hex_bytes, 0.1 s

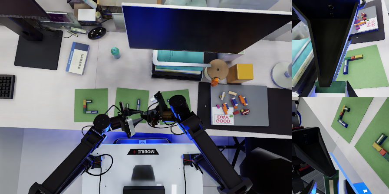R 15 751 -11, -88 48 1, 44 79 42, 31. L -3 758 -14, 94 20 27, 18 37 -91, 30. Camera 958, 3 100 9, 100 -3 0

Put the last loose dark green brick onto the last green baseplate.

800800800800800800A27800800800800800800FFF
